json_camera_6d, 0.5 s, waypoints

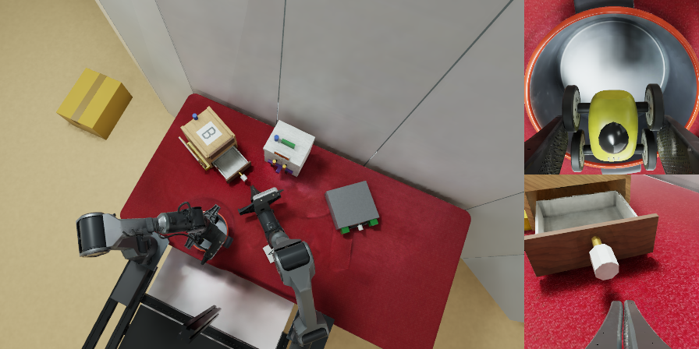R -35 55 1286, -37 -71 60, 92 -39 10, 0. L -191 188 1167, 1 27 96, -57 79 -21, 57. Camera 1290, -1 -27 -96
{"right": {"position": [-0.035, 0.055, 1.286], "rotation": [-0.164, -0.581, -0.797, 0.915, -0.391, 0.096], "gripper": 0.000}, "left": {"position": [-0.191, 0.188, 1.167], "rotation": [0.819, 0.549, -0.164, -0.573, 0.791, -0.215], "gripper": 0.057}}

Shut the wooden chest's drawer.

{"right": {"position": [-0.080, 0.000, 1.303], "rotation": [-0.164, -0.573, -0.803, 0.915, -0.392, 0.093], "gripper": 0.000}, "left": {"position": [-0.192, 0.208, 1.234], "rotation": [0.819, 0.551, -0.159, -0.573, 0.789, -0.223], "gripper": 0.040}}
